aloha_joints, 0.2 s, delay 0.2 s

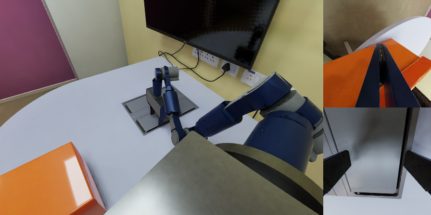R joints -63 92 123 -93 -15 109 70, 534 -447 23, 8 -2 -100, -96 27 -9, 86. L joints -112 -90 62 -110 -30 112 -62, 533 429 99, 47 -44 -76, 81 -13 57, 0. Torso joints 471. Base. Head -45 42. Camera 95 -41 671, 51 -52 -69, -72 -70 0
[-1.947, -1.568, 1.074, -1.928, -0.530, 1.961, -1.090, 0.00, -1.107, 1.599, 2.142, -1.615, -0.259, 1.904, 1.224, 1.00, 0.471, 0.000, 0.000, 0.000, -0.783, 0.734]

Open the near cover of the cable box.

[-1.947, -1.568, 1.074, -1.928, -0.530, 1.961, -1.090, 0.00, -1.112, 1.599, 2.143, -1.608, -0.256, 1.892, 1.226, 1.00, 0.471, 0.000, 0.000, 0.000, -0.782, 0.734]
